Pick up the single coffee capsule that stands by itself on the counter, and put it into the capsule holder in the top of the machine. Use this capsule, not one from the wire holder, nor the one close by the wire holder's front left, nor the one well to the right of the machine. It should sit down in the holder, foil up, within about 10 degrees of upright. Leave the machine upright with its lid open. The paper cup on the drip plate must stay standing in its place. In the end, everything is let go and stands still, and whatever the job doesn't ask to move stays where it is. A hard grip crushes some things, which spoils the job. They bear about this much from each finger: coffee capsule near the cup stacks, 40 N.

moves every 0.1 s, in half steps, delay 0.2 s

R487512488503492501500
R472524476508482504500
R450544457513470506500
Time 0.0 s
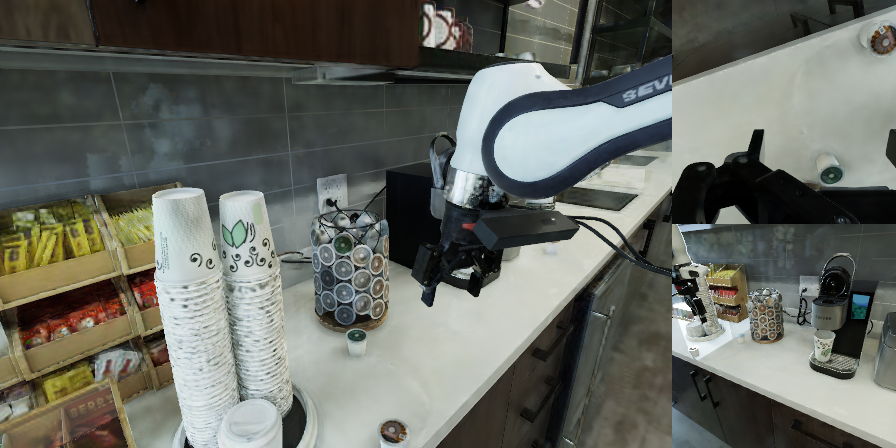C519 R541576373489599507408493462088e631487284

R434562444516460509500
R429574435518454508500
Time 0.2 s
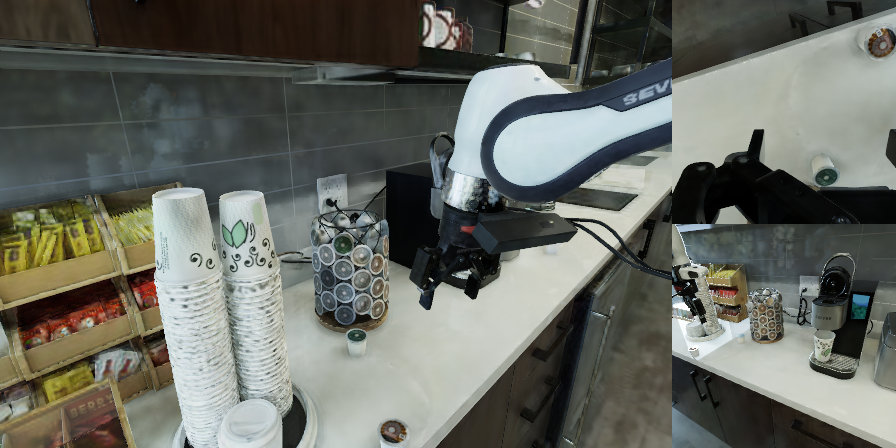C519 R539577371488599508410493458088e631487284

R430580434519450510500
R434584439519450510500
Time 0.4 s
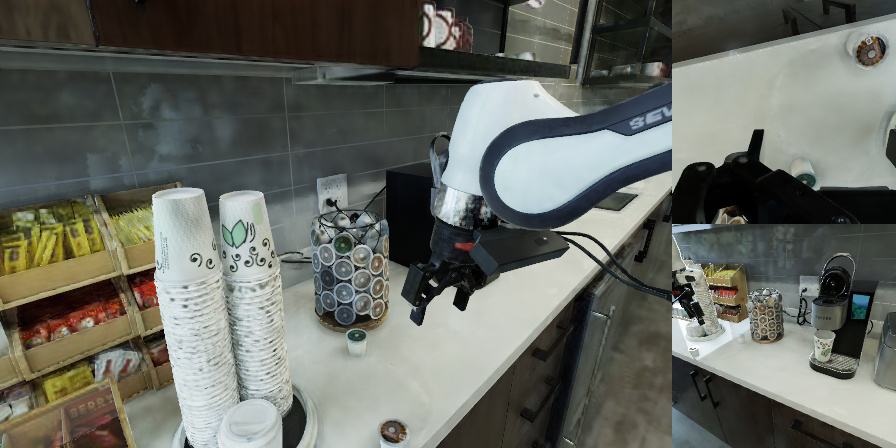C519 R534582367486598511414493449088e630487284

R436586443521450509500
R442592449521450509500
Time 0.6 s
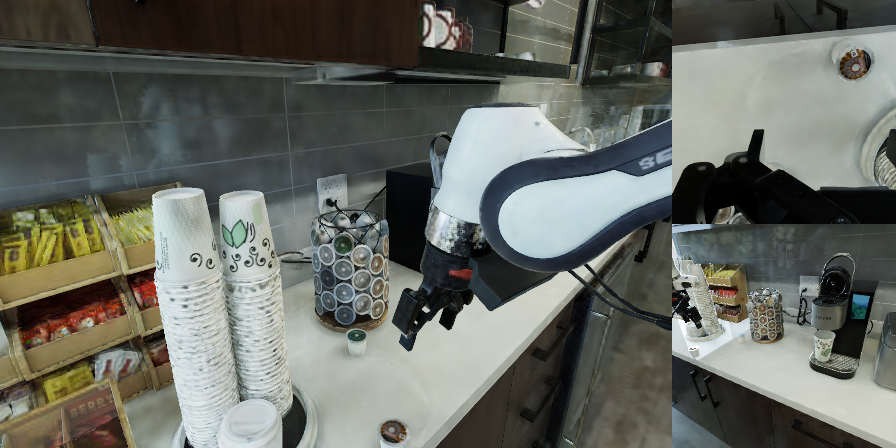C519 R528588362482598513421494439088e629487284

R444598453521450509500
R459590466518456508500
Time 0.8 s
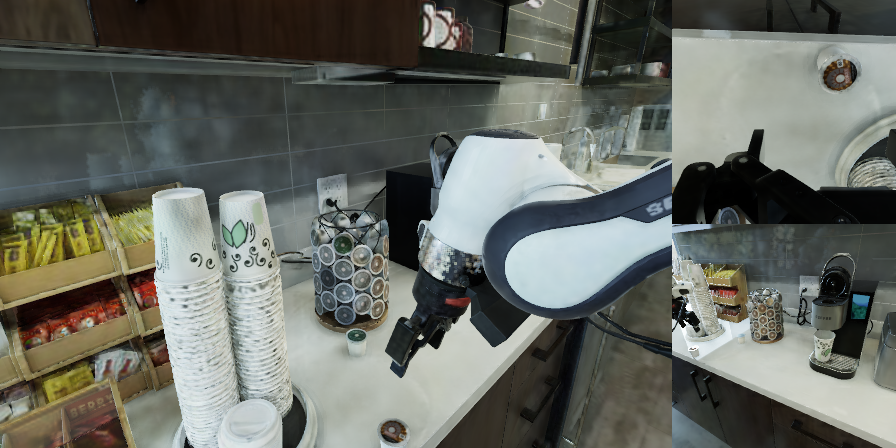C519 R522595356477596515432495427088e627487286

R471582479515462507500
R484552491512474504500
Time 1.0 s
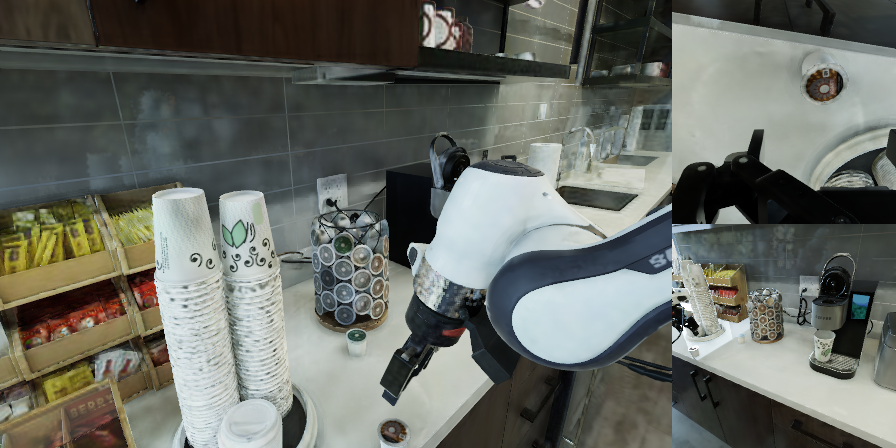C519 R519601353474595516438497421088e625487288

R491526499508484504500
R494506502506490504500
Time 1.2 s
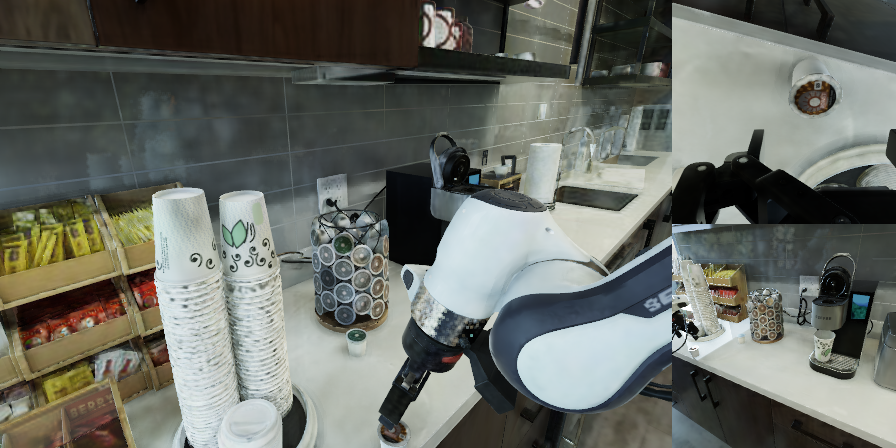C519 R517607351471594516445498416088e622487291

R497496503505494502500
R499496503505496502500
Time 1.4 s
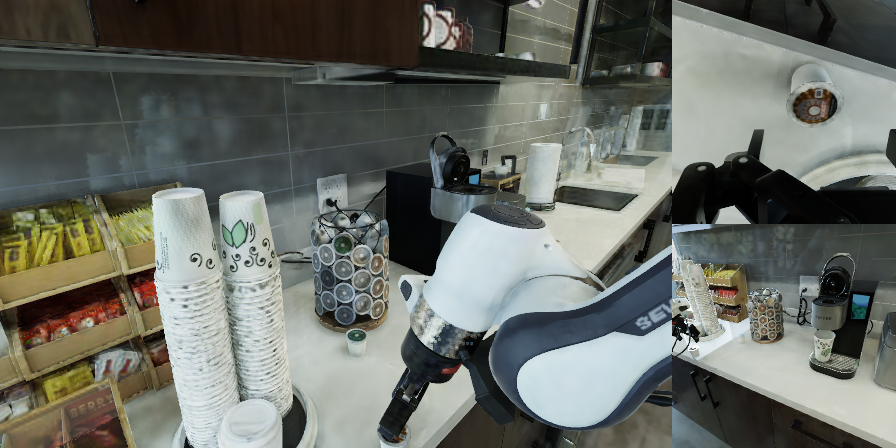C519 R517610351471594516448499415088e620488293

R501496502505496502500
hold
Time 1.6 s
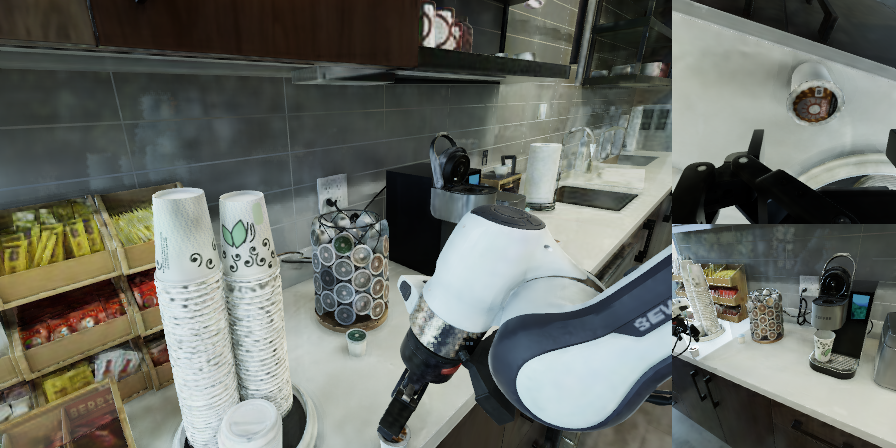C519 R516610351470594517449499414088e620488293

hold
R504500499
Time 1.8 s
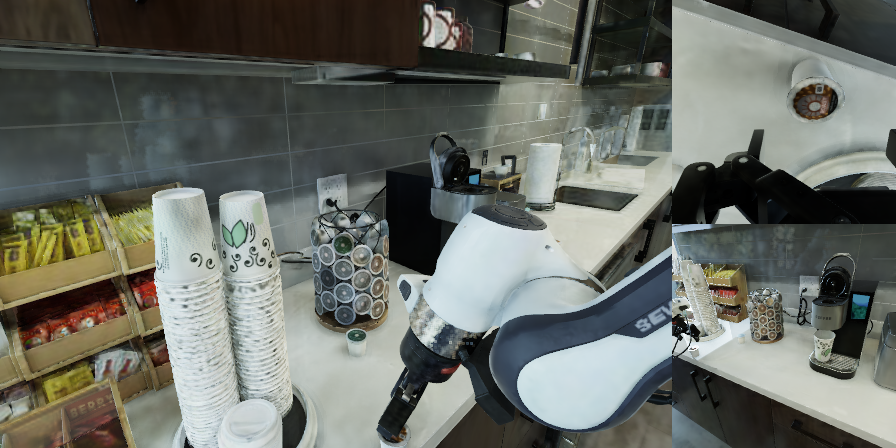C519 R516609351470594517449499414088e620488293

hold
R502498499
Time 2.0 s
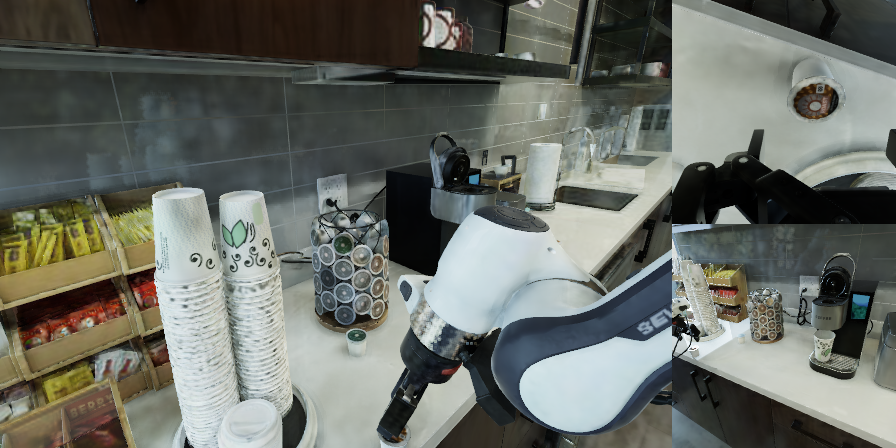C519 R516609351469593518450500413088e620488293

R502496499
R502496499
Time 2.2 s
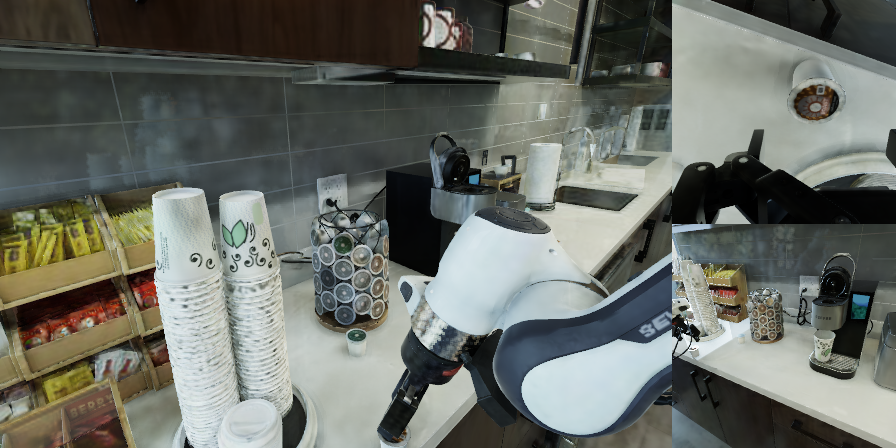C519 R516610351469593518450500413088e620488293

R501526502
R499556503
R497570503
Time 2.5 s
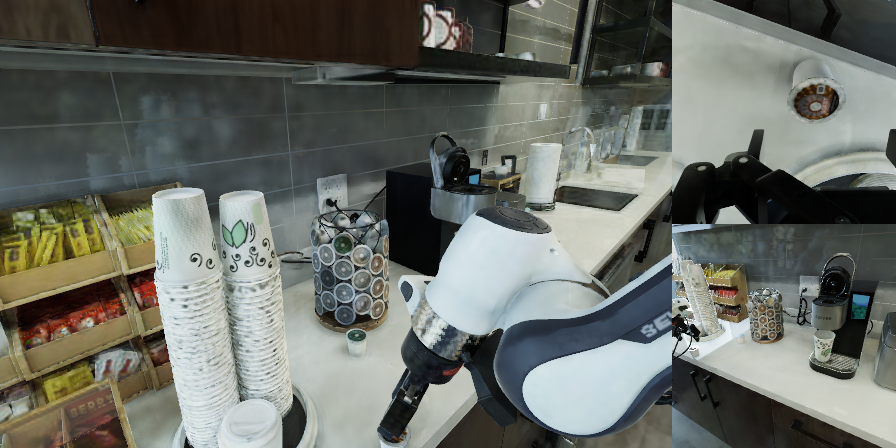C519 R516609351469593518450500413088e620488293

R495576504
R492562507496504500500
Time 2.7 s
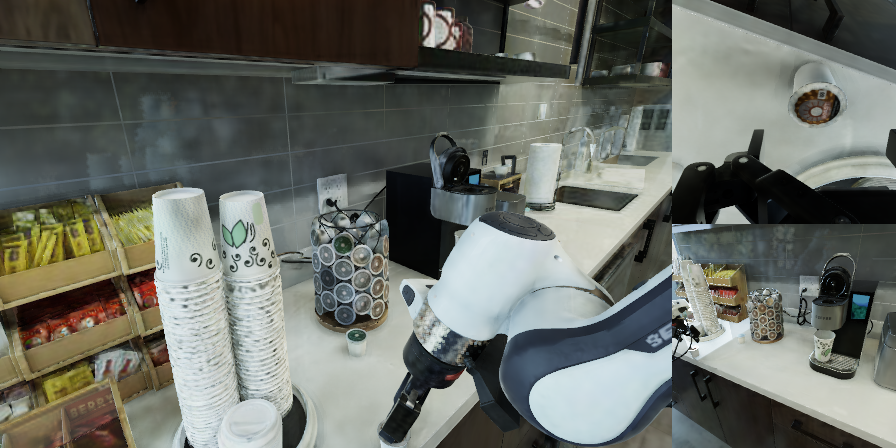C519 R517613351469593519451502413088e618488294

R490544508496504500500
R490528508496504501500
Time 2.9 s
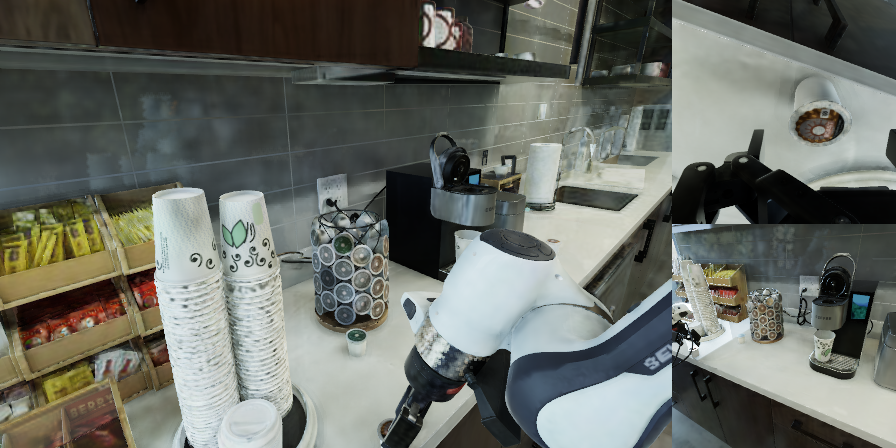C519 R517617351469593519452502412088e616488296

R488516509
R488510507496504501460
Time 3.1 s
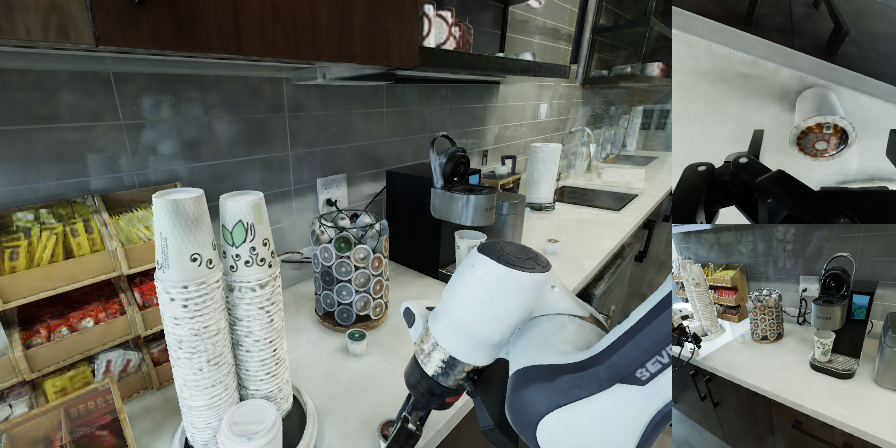C519 R517620351469593519452501412088e614489298

R490508508496504501460
R490508508498504501460
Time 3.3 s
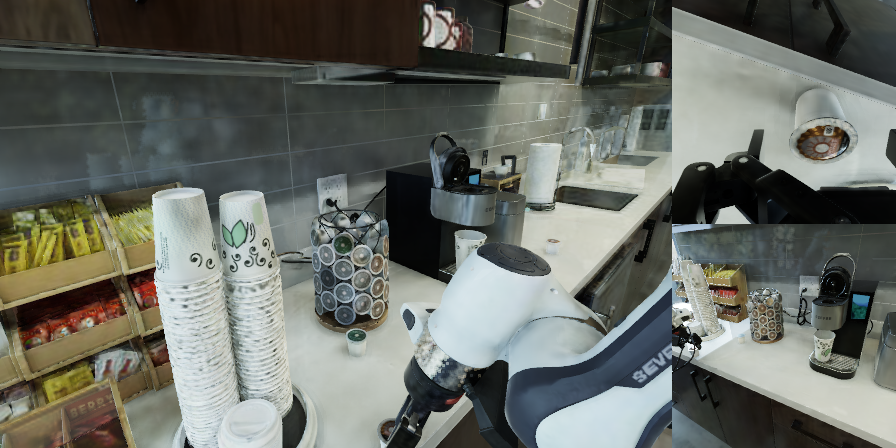C519 R517620351469593518452501412085e614489299

R490508508498504501460
R489508506498504501460
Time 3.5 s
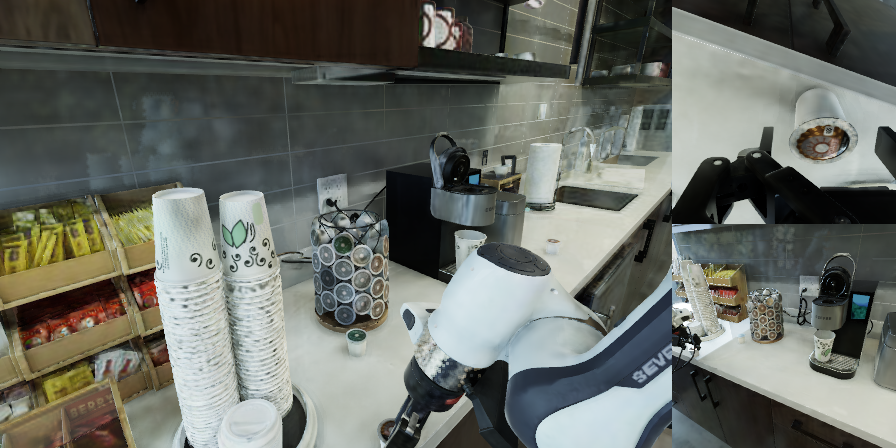C519 R517620351469593518452501412071e614489299

R491506505497504499460
R493504505498502501460
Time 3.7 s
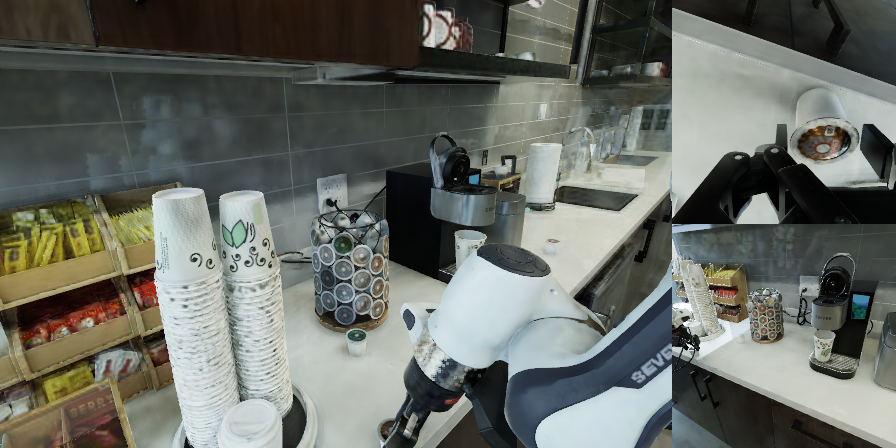C519 R517620351469593518451501413053e614489299

R496504501497500499460
R500504500499500498460
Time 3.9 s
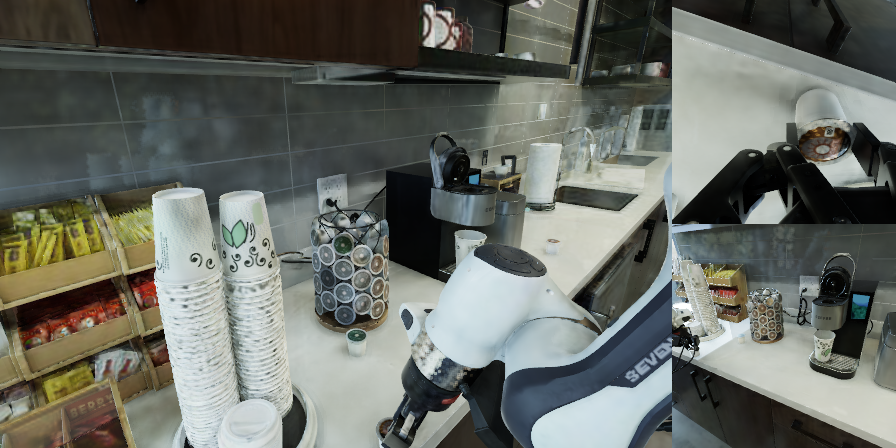C519 R516621352469593518450500413044e613489300

R503504497499500498460
R505504496
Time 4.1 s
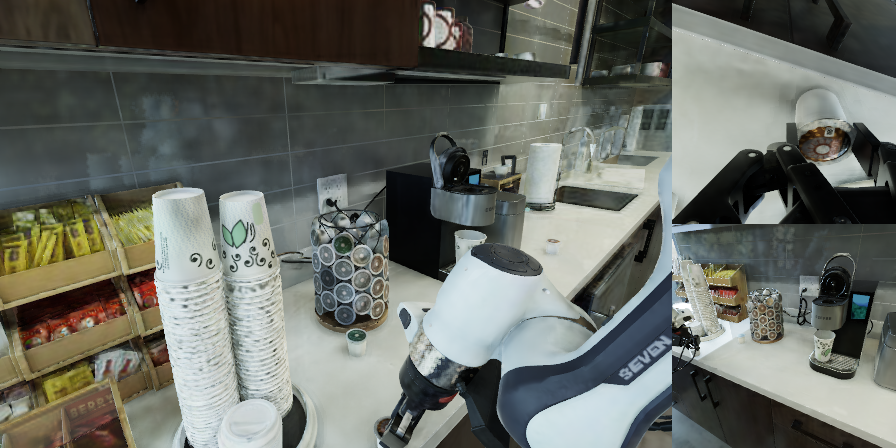C519 R516621352468593518450500414044e612489300

R505504496
R505504496
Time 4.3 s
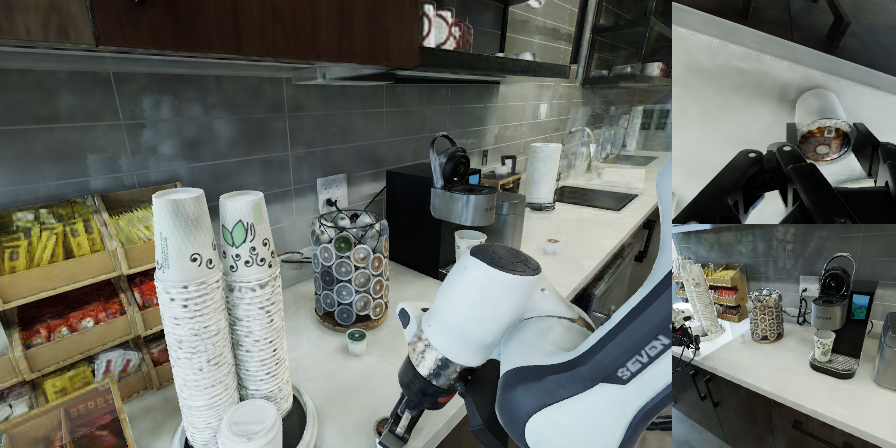C519 R515621352468593518450500414044e612489301

R505504496
R505504496
R505504496
R506504498
R506504498
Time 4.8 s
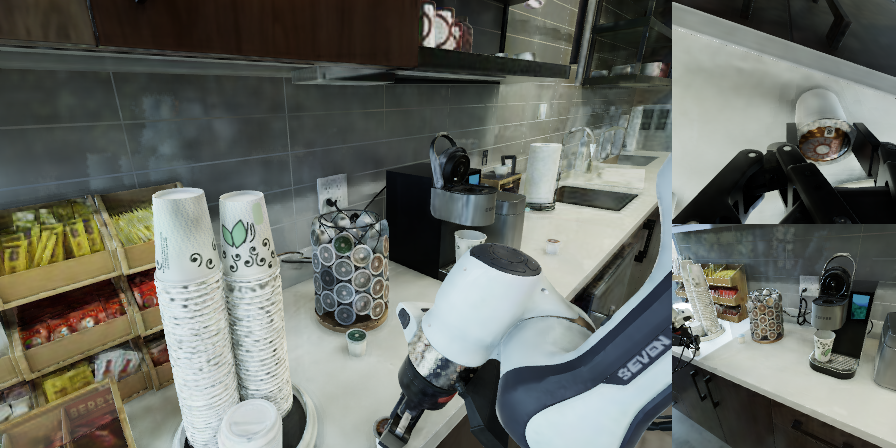C519 R515621352468593518450500413044e612489301

R506504498
R506504498
R506504498
R506504498
R506504498
R506504498
R506502498
R506502498
R506502498
R506480504
R506456511499504498490
R520416535500508500490
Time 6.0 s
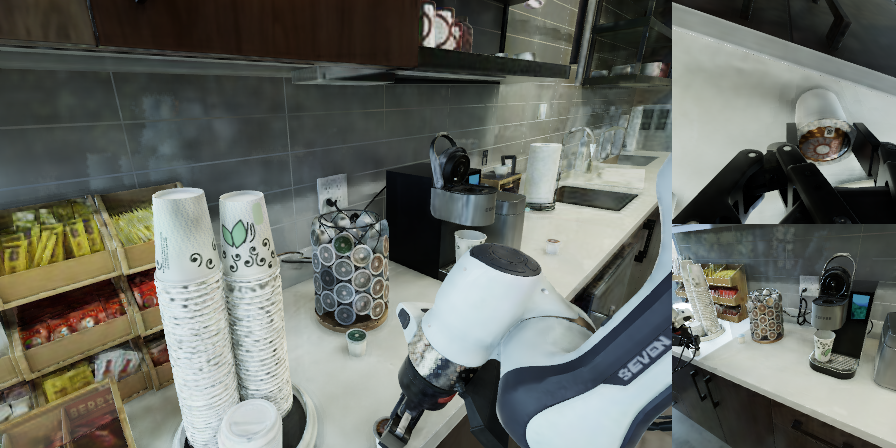C519 R515621352469593518450500413044e612489301

R527378560501510504490
R537350588505512507490
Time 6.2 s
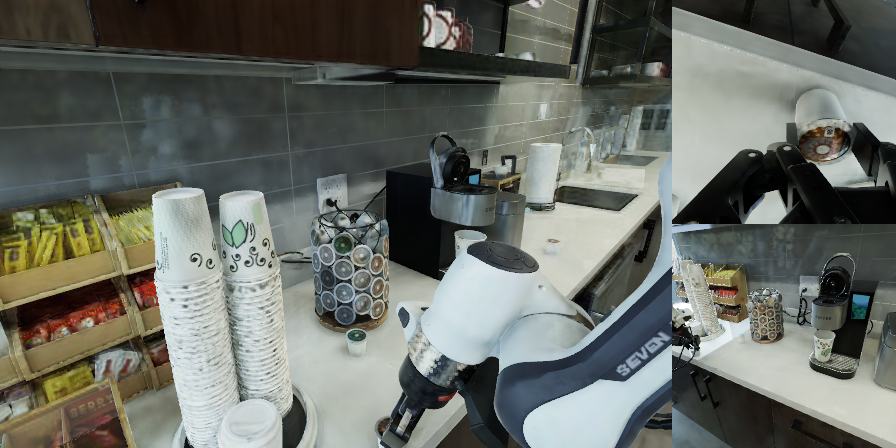C519 R517620352471594517448500414044e613489300

R548338604507512508490
R558344609508512510490
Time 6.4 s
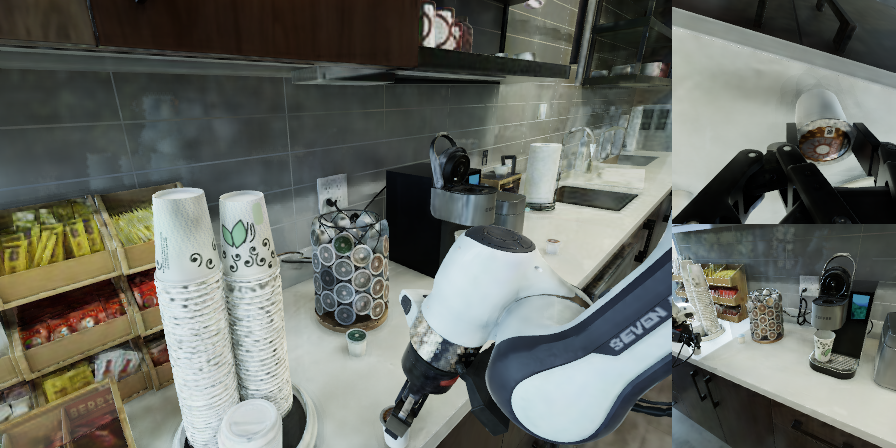C519 R519615356473595517445500416044e616488297

R562354609506512511490
R565366610504512509490
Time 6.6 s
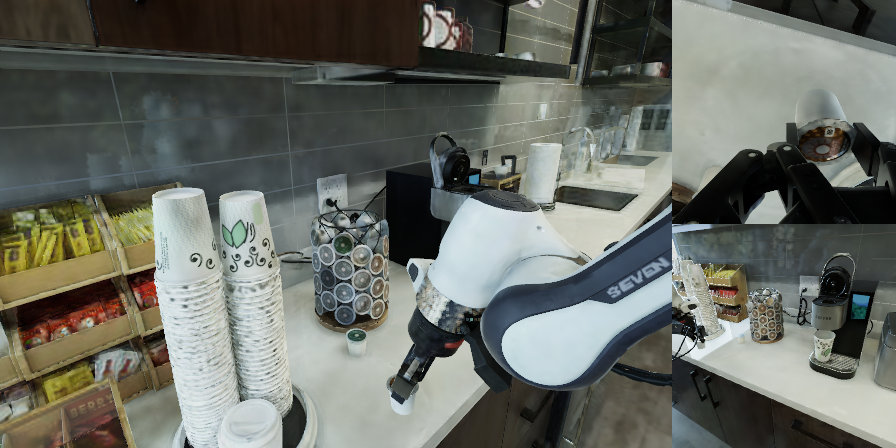C519 R523606364474594520442501419044e622488293

R564372613504512509490
R563378617504510509490
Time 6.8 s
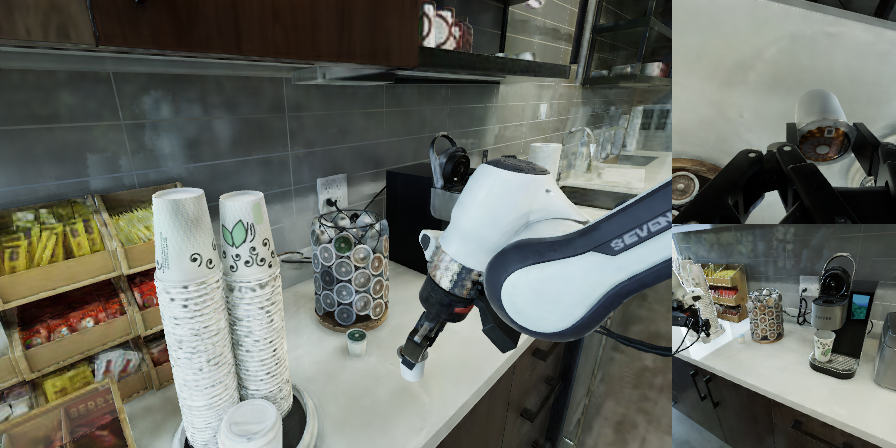C519 R529597372474594522439501421044e626487290

R564380619504510511490
R564384619504510511490
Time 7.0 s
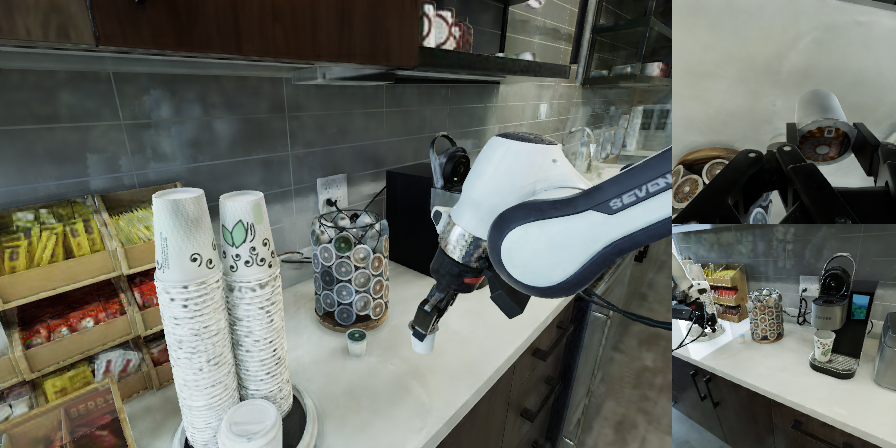C519 R535591380475594523435502424044e629487289

R566386620504510511490
R566390620504510511490
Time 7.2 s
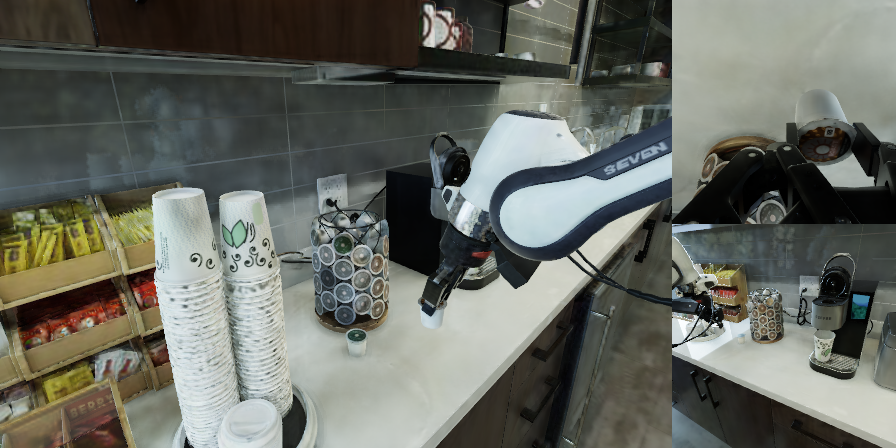C519 R541584389476594525432502427044e630487288

R565390623504510509490
R564396625504510509490
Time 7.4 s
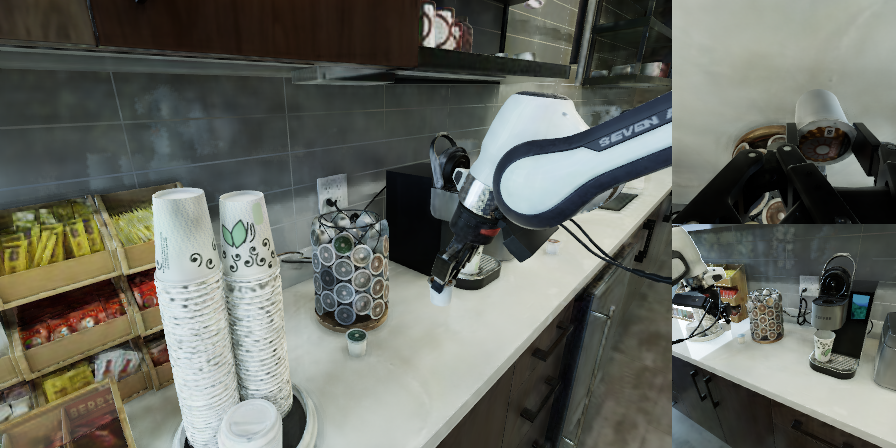C519 R547578398476594526429502429044e631487289

R562400631504510509490
R562404637505508509490
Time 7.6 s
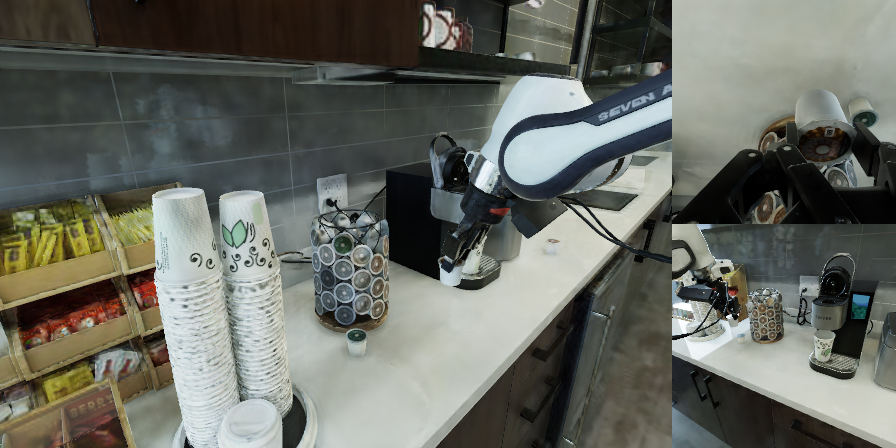C519 R554572406477593527426501433044e631487290

R561408640505508509490
R562410641505508509490
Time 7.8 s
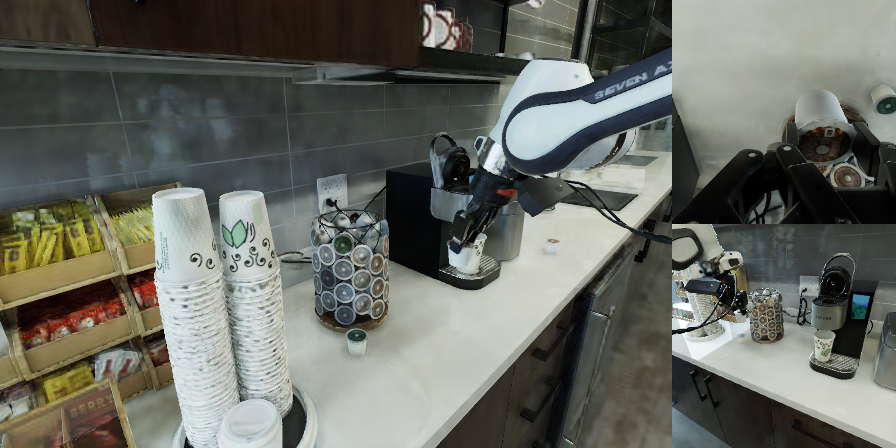C519 R560567414478593529423501436044e631487292

R562410643504508509490
R564410647505508509490
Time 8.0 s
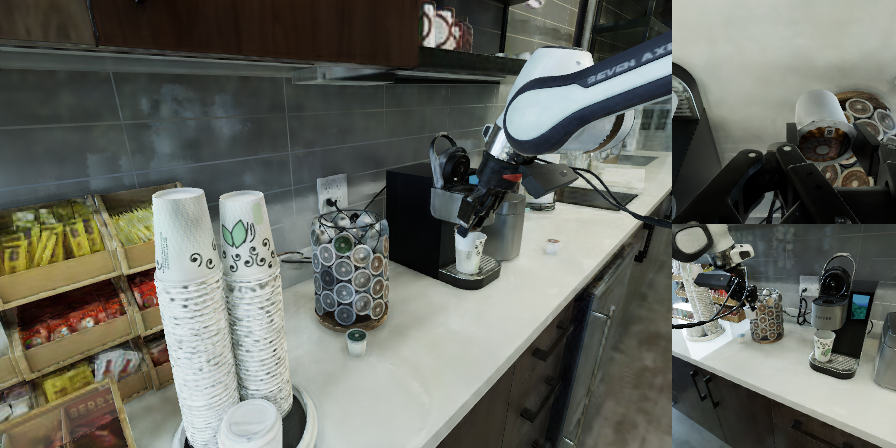C519 R567562423478593530421501439044e630487296

R563410650505510509490
R561414652505510509490
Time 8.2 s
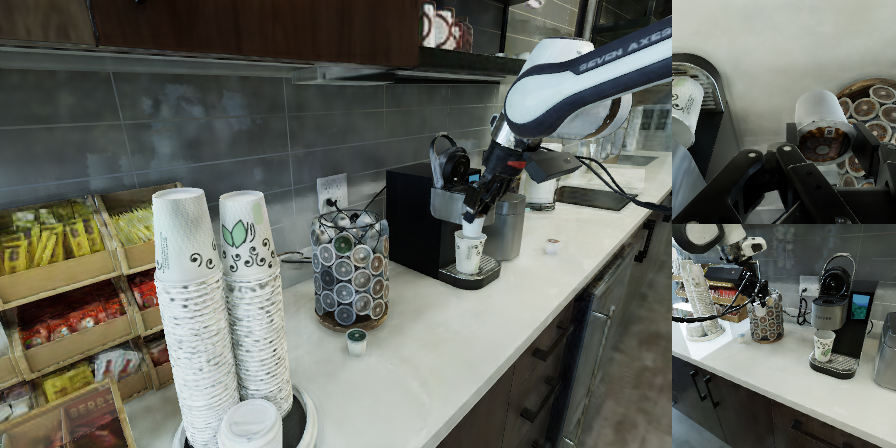C519 R573558432479593531419501442044e628488300

R560416655507508508490
R558422660507508508490
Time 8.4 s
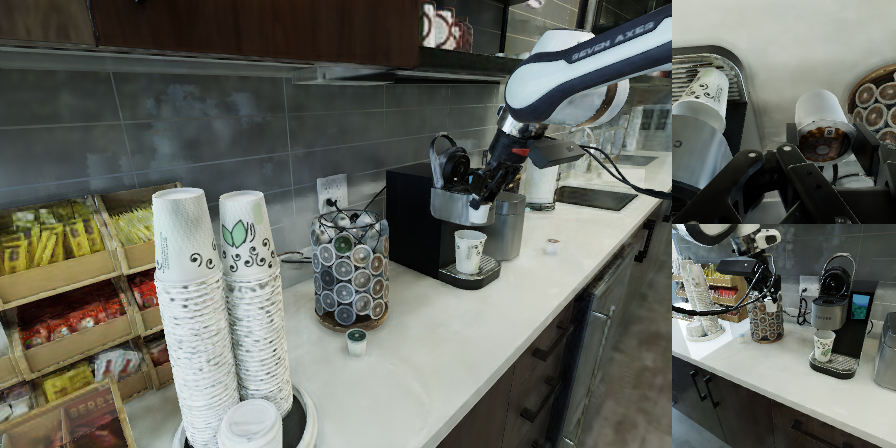C519 R579553441480593531416500445044e626489306

R555426665507508508490
R549434672508508505490
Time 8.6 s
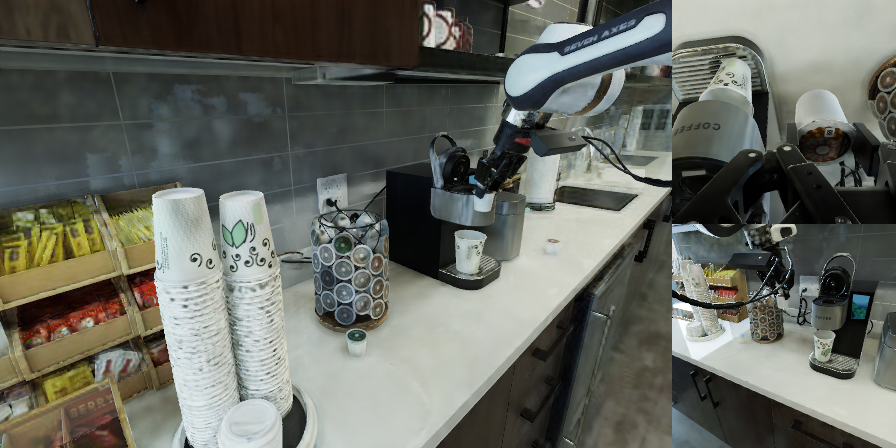C519 R586549450480593532414499449044e624490312

R543438678508506505490
R530448664510504505490
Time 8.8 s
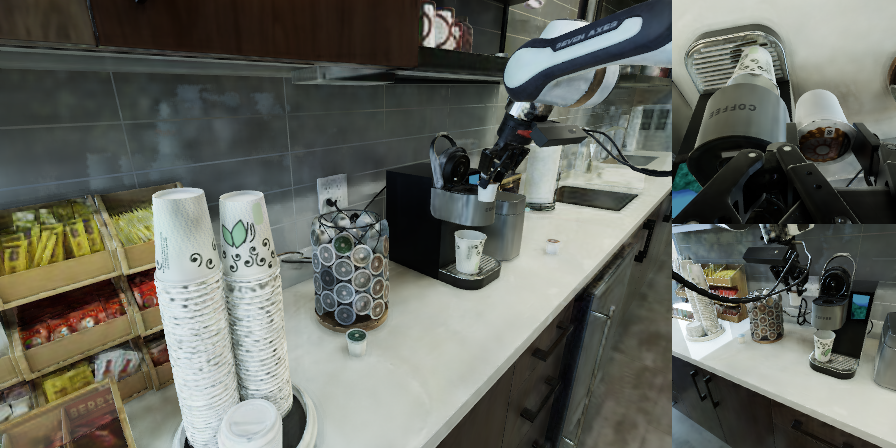C519 R591547460481592533412498453044e622493320

R517454647510502503490
R501458604510498503490
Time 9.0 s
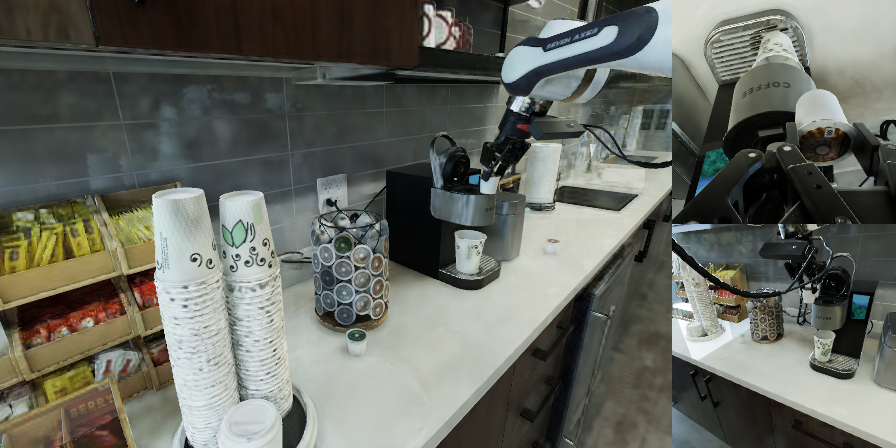C519 R596545471481592533410498456044e620498330

R487458569510494503490
R479454540511494502490
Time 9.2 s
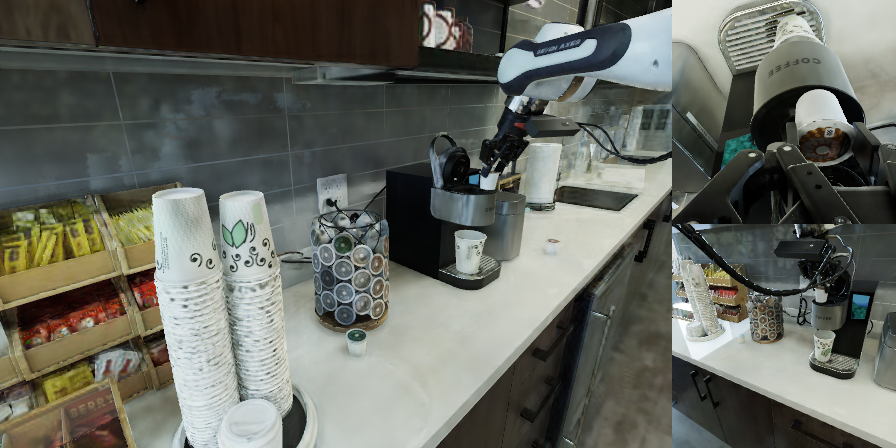C519 R600545480482592534409497459044e619504339

R477452524510494505490
R480450514510494505490
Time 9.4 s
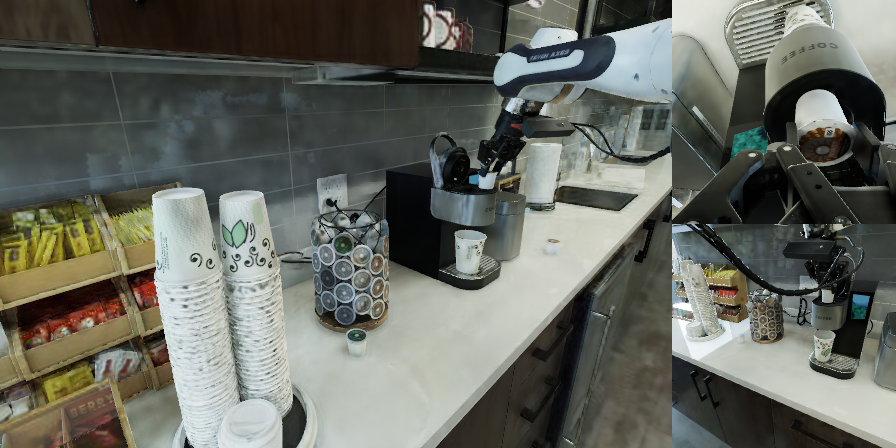C519 R600546484483593534409498459044e619508344

R483454511510494505490
R488462509508494504490
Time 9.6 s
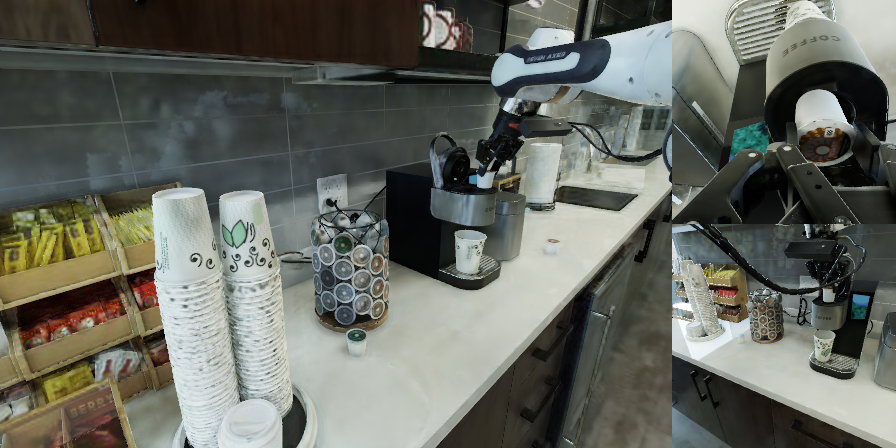C519 R599545485482592534409498458044e619509345

R493478505504496500490
R495492504
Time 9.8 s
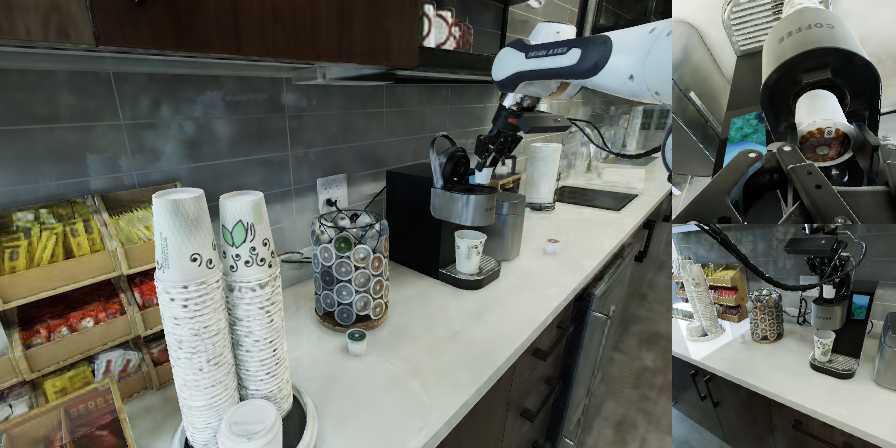C519 R598541486481591536409498458044e619509346

R497504503
R496508501
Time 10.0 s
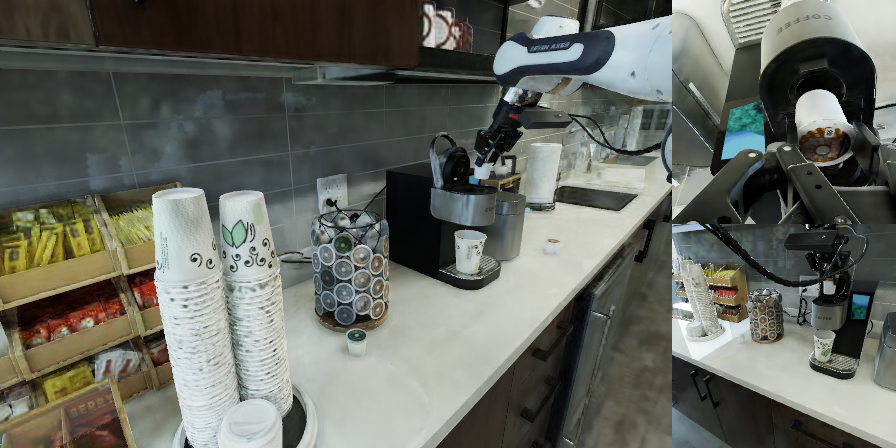C519 R598539486480591537410498457044e619509346

R500506500
hold
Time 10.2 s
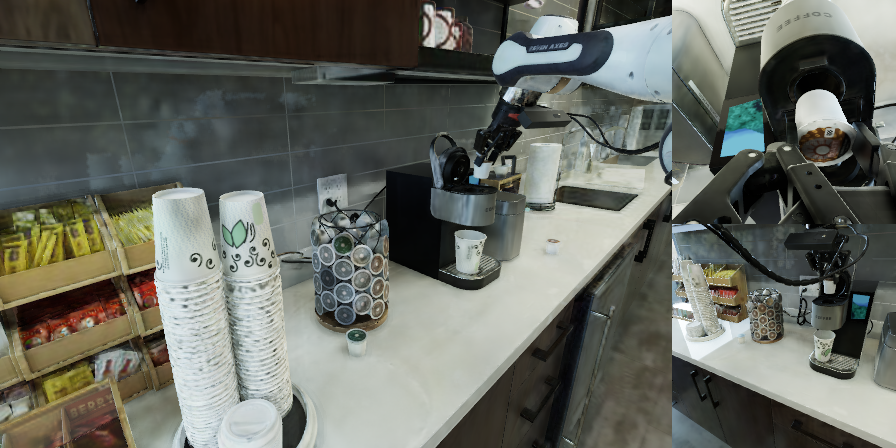C519 R597539486480591537410498456044e618510346

hold
R502496499
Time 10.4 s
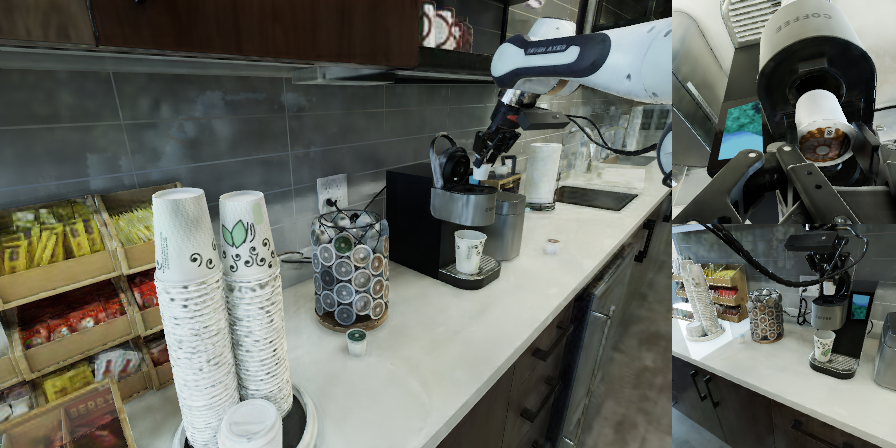C519 R597540486480591537410498456044e618510346

hold
hold
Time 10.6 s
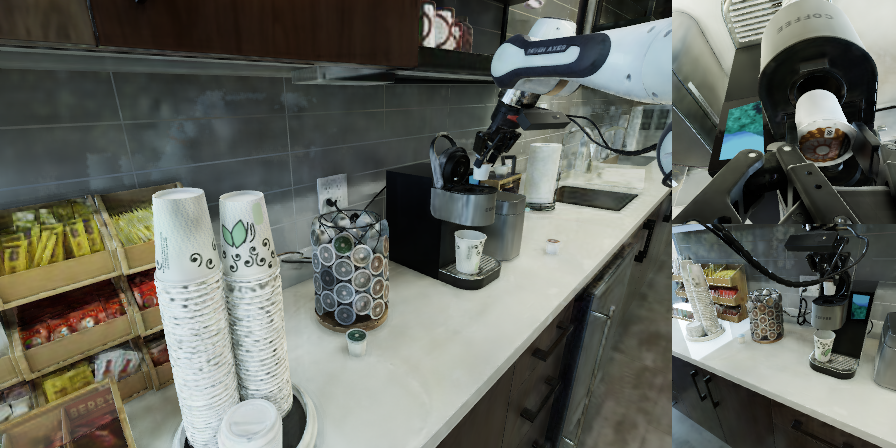C519 R597540486481591537410498456044e618510346

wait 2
R492516507
R482534515
R482540515
R483544517
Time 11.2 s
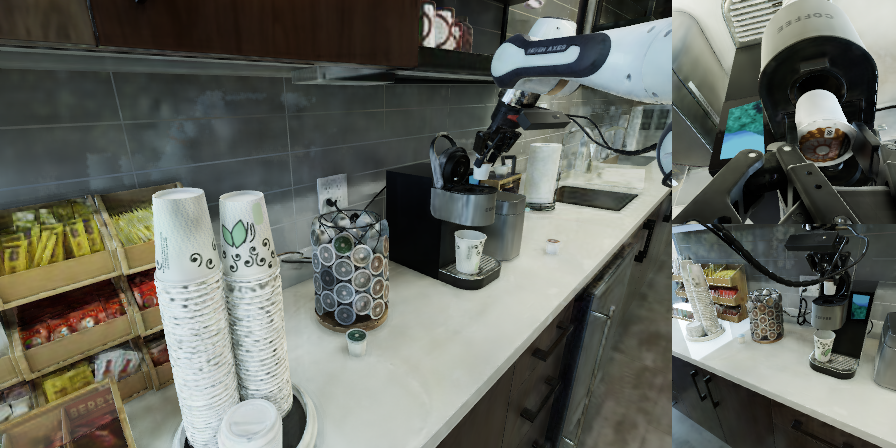C519 R597540487481591537410498456044e618510346

R489532515
R493520509
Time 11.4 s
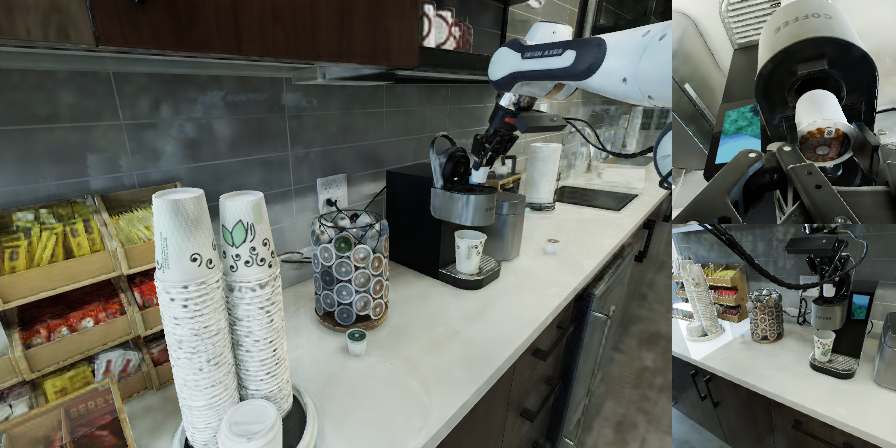C519 R596542487481591536410499456044e618511347

R496510506
R497506503
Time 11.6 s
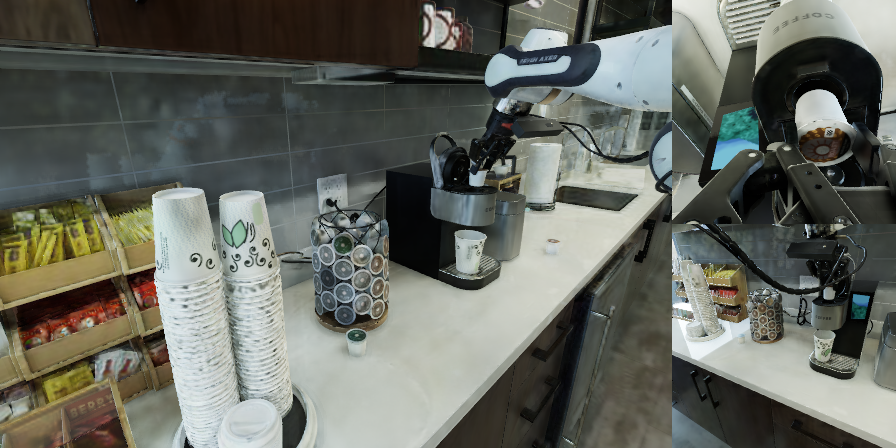C519 R595545488481591536410499456044e617511348

R497506503
R497506503
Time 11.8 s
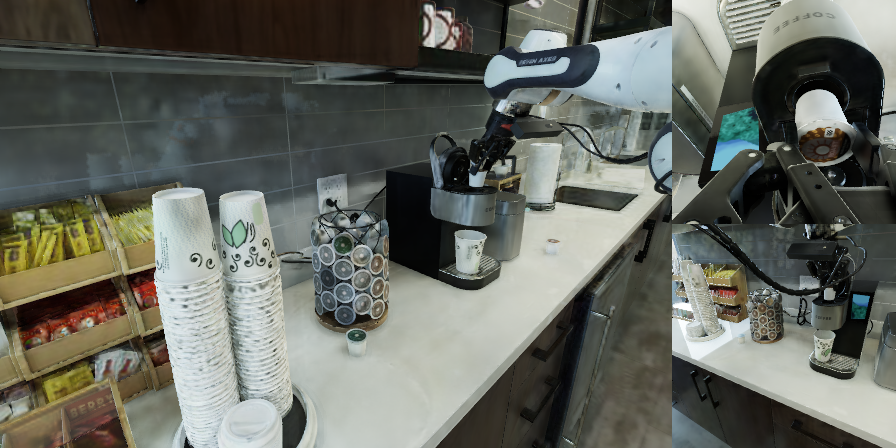C519 R595545488481591536410499456044e617512348

R496506501
R496504500
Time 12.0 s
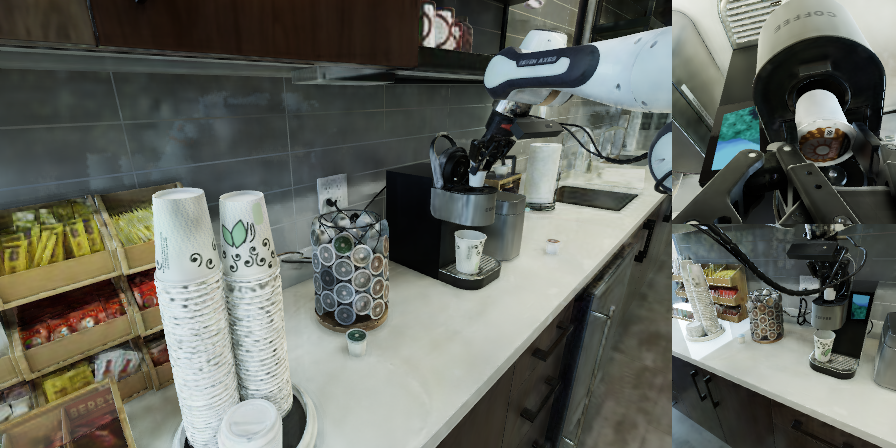C519 R596545489481591537410499456044e617512348

R495502498
R497498497
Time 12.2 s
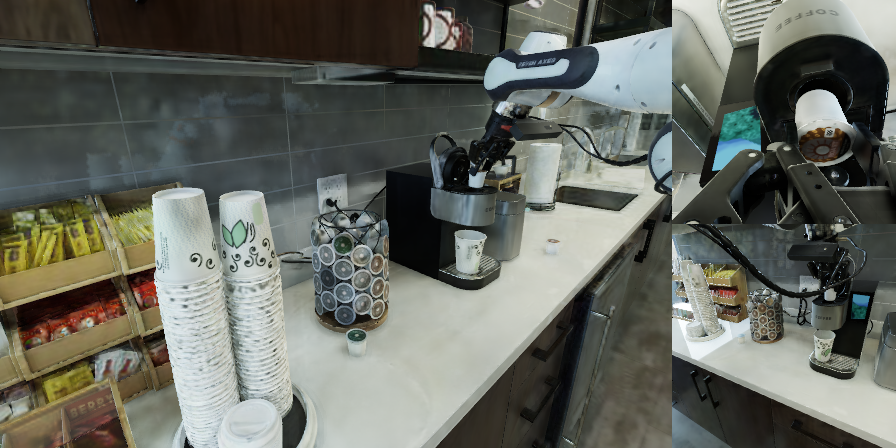C519 R595546489481591537410499456044e617512348

R499496496
R500496496
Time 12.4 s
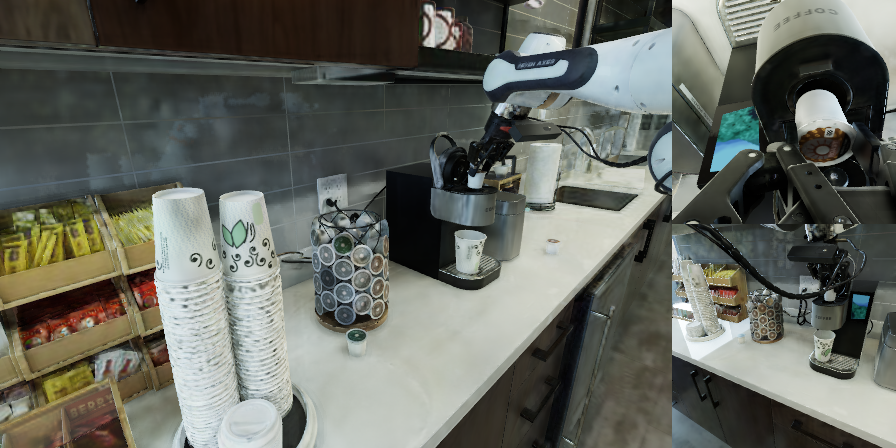C519 R595546489481591537410499456044e617512348

R502496495
R503498497
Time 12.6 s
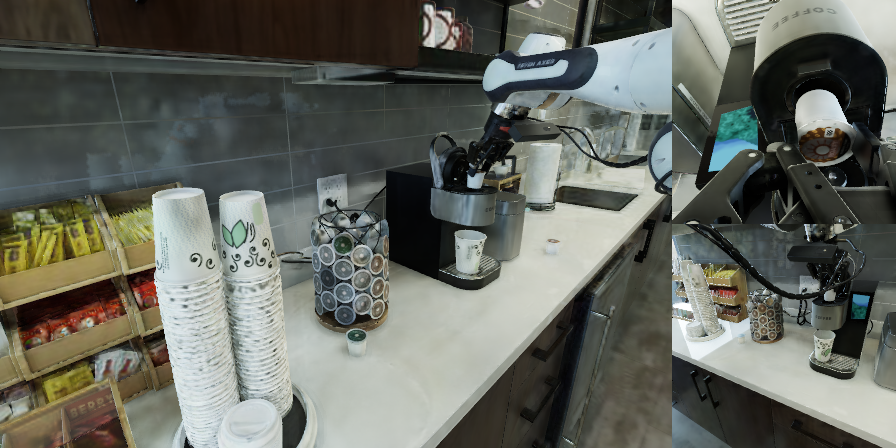C519 R595546489481591537410499456044e617511348

hold
hold
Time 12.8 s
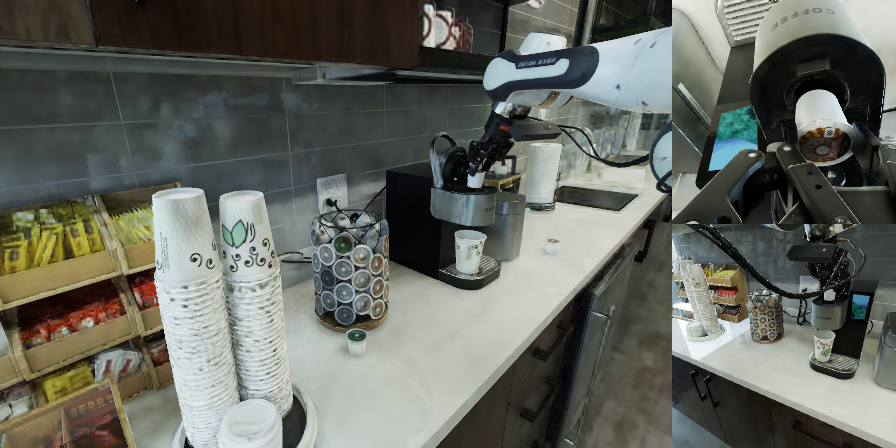C519 R595546489480591537410499456044e617511347

hold
hold
